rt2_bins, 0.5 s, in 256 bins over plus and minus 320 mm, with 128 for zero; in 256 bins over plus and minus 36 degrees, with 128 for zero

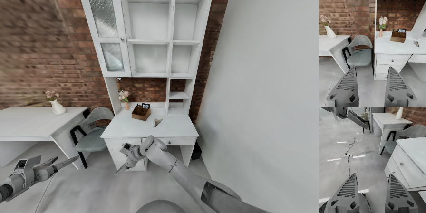R 388 276 71, 11 66 -74, 99 -17 0, 119. L 388 618 136, 84 5 -53, 6 -100 0, 119. Base. Camera 47 24 716, 87 -1 -49, 0 -100 1

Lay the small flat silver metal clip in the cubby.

0 128 128 128 128 128 128 3 128 128 128 128 128 128 2 137 128 124
